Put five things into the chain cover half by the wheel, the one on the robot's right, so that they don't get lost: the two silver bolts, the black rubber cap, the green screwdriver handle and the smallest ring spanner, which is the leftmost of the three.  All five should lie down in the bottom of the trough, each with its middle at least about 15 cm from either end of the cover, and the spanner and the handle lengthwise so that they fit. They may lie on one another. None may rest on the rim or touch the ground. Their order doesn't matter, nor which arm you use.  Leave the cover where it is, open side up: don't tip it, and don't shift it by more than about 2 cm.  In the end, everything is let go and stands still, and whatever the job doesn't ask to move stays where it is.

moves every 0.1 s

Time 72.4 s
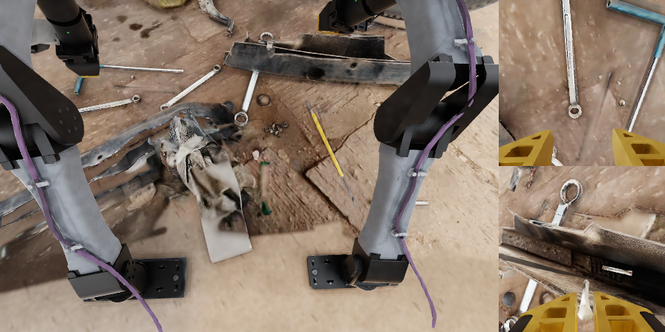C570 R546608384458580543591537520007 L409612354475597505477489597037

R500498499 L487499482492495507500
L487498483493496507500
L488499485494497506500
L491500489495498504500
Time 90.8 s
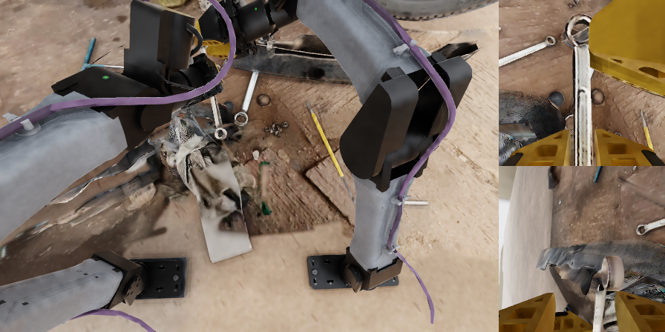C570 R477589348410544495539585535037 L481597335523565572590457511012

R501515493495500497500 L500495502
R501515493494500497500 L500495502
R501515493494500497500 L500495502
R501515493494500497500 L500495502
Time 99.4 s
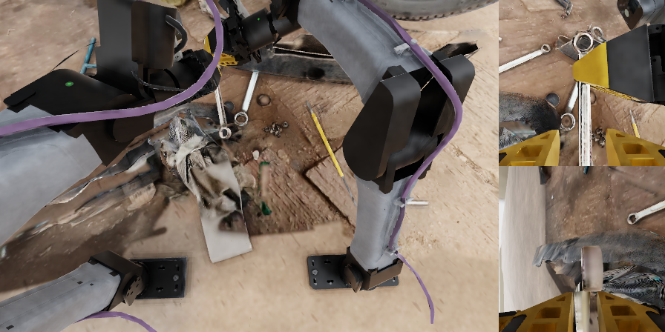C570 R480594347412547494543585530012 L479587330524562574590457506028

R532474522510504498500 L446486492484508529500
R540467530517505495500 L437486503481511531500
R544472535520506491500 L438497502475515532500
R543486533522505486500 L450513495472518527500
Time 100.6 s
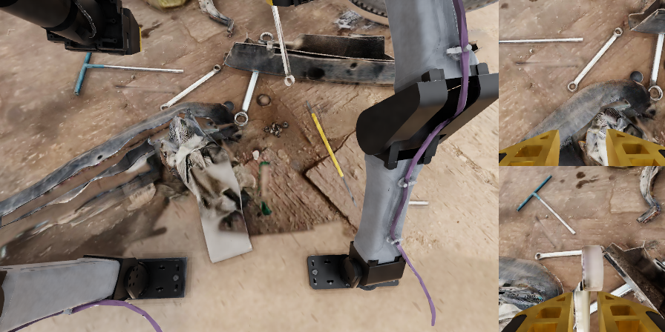C570 R511581372430562536563530572012 L448575333502584553600501494028

R533477526540494471500 L501512497493502499500
R534480527538494469500 L501511497494502499500
R536480528538494468500 L501507498496501499500
R537489529534493465500 L501502499
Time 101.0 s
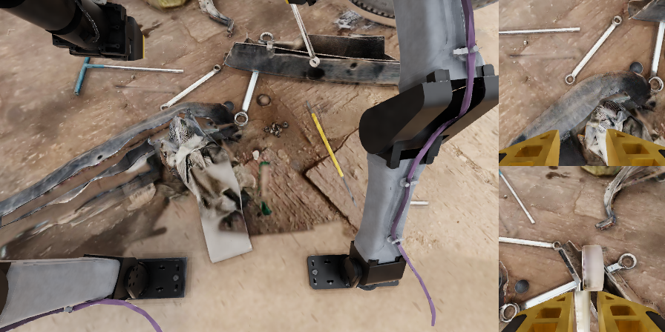C570 R520581378443566548560494580012 L449578333504587548600500492028

R539499529530492463500
R538514527523492463500
R536529528517492464500
R530535526511493470500
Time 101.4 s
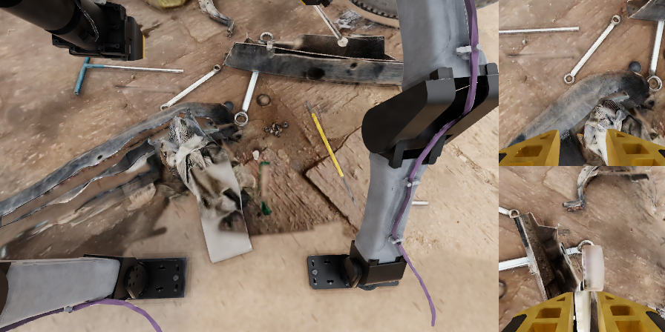C570 R528585383458571556547464581012 L449578333504587548600500492028

R525539523507495475500
R520533519505497481500
R516522515506498485500
R512508514507499489500
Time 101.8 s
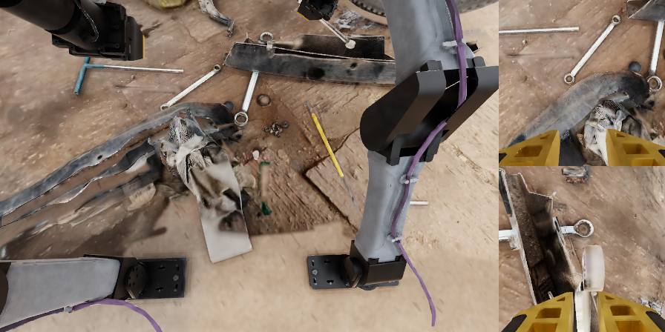C570 R532596385465577554537459583012 L449578333504587548600500492028

R510499512508500491500
R509492511508500493500
R509493510507501493500
R508492508507501494500
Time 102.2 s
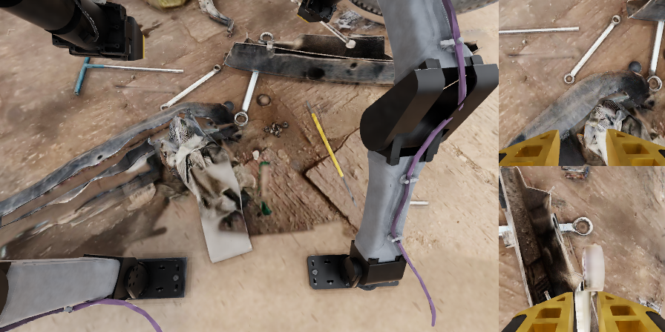C570 R533597386466577555536457583012 L449578333504587548600500492028

R508491508507501494500
R507492507506501495500
R505489504505501496500
R503489502503500498500
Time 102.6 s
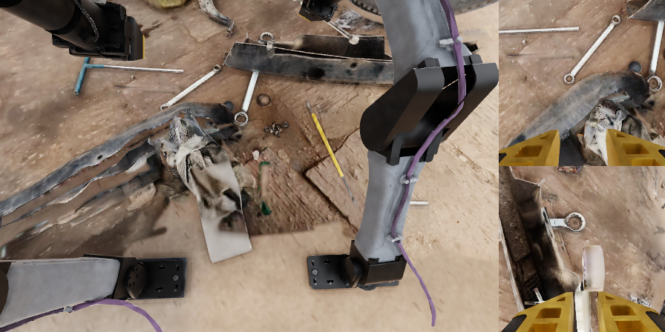C570 R534598388470576557534452581012 L449578333504587548600500492028

R501490500
R500490499
R500496498
R500500497
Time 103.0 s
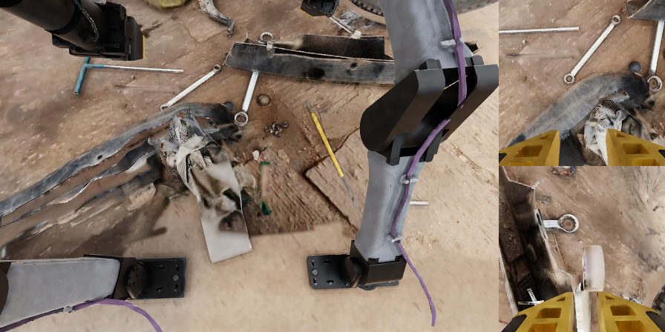C570 R534595389470574560534450580012 L449578333504587548600500492028

R500501497
R500502497
R500506497
R500505498
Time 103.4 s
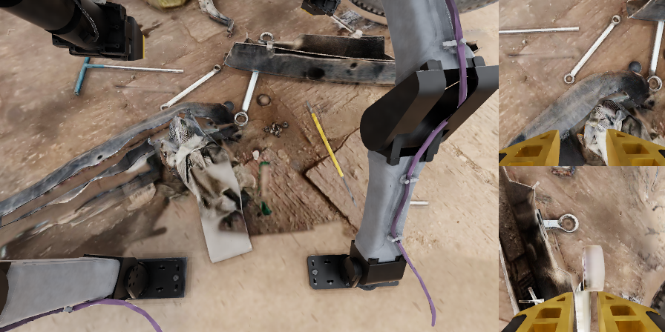C570 R535594389470575559534450580012 L449578333504587548600500492028

R500504499
R500503500
R500503501
R500503501
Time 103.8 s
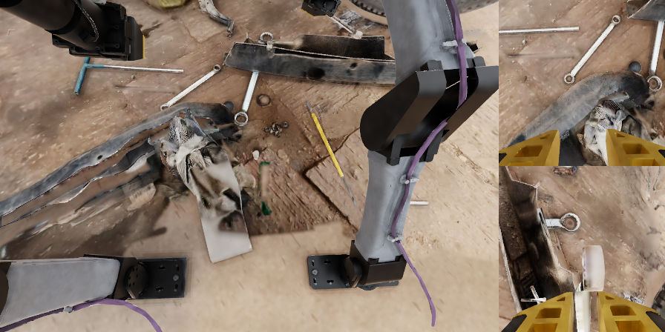C570 R535594388470575559534451580012 L449578333504587548600500492028

R500503501
R500504501
R500504501
R500511500498501497500 L506507504499502501500
R500518499497502493500 L511513509497504501500
R500531499493501493500 L522526517495507501500
R500544499490501493500 L532534522494510501500
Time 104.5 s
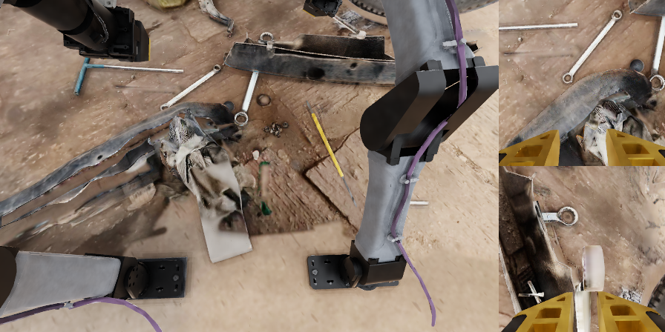C570 R536596388474577559534450580012 L451584336504590544600500490028

R498554501488499500500 L545543528493514502508
R497560503486497506500 L551547532493516502508
R496552503488497509500 L554550536493516502508
R495544503490497511500 L554552536493516502500
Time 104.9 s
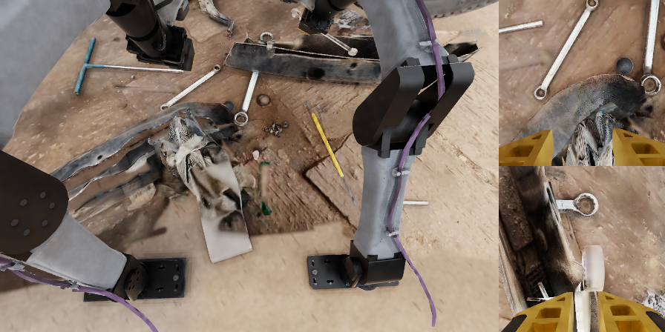C570 R537611390473582550534459585012 L465601346507594533597501477038

R494530503493497511500 L554555532491515503505
R491521503495497512500 L553558527488513503500
R488519504496497512500 L547559516485510504500
R487520504496498512500 L539561503481508506500
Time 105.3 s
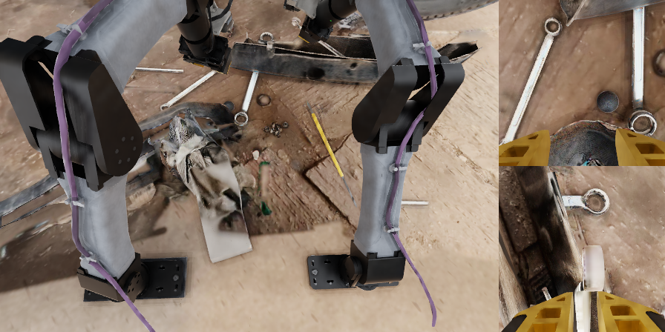C570 R538617391467582546536465587012 L481619360508596526594501466041

R487521505496498511500 L526552489480505507500
R488520507497499511500 L517542481480503507500
R490515506498499510500 L509528476483502506500
R491510504498499508500 L505518476486501505500
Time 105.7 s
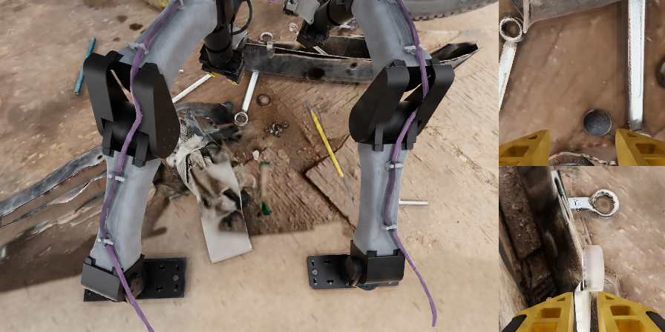C570 R537621391463582544537470588012 L486631362505599515593501463041

R491505504499499507500 L503512476488501504500
R491505503499499506500 L503510478490501504500
R491508499497499506500 L503510479491501504500
R492510498497499505500 L503510480491501503500
